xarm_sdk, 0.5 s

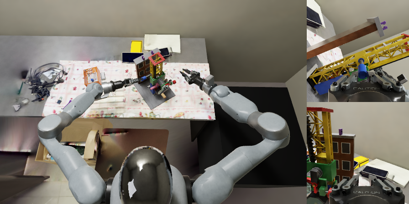R 688 -214 208, 75 59 -30, 63 -78 2, 25. L 639 45 195, 30 -95 -10, -34 -21 92, 21. Camera -1 -19 1221, 43 -1 -90, -2 -100 0
right.set_servo_cartesian([687.6, -214.1, 207.6, 175.3, -72.6, 43.4])
right.set_gripper_position(206)
left.set_servo_cartesian([639.1, 44.5, 195.1, 96.3, -22.3, 15.4])
left.set_gripper_position(175)

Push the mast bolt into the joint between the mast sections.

right.set_gripper_position(212)
left.set_servo_cartesian([645.6, 33.5, 195.2, 96.3, -22.5, 15.5])
left.set_gripper_position(0)
